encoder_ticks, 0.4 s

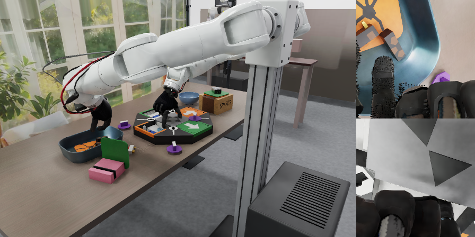R joints -25 -71 -5 -64 -50 -42 12, 433 14 49, -33 -24 -91, -31 -89 34, 70, tips -38 -110 199, -19 -194 201, 0 -131 118, 8 -123 102, 20 -127 101. L joints 21 -36 1 -55 113 -25 56, 528 364 104, 25 34 -91, 32 -91 -25, 25, tips -29 144 189, -13 166 183, -19 132 96, -3 134 89, 8 132 78. Camera -325 938 550, 56 -73 -38, -79 -61 0
1759,1235,1994,1323,1478,1576,2188,70,-38,-110,199,-19,-194,201,0,-131,118,8,-123,102,20,-127,101,2284,1637,2063,1426,3336,1766,2686,25,-29,144,189,-13,166,183,-19,132,96,-3,134,89,8,132,78

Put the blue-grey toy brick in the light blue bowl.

1758,1203,1993,1353,1482,1575,2191,72,-38,-110,199,-19,-194,201,0,-131,118,8,-123,102,20,-127,101,2284,1637,2063,1426,3336,1766,2686,27,-28,144,189,-13,165,183,-19,132,96,-3,134,89,8,132,78
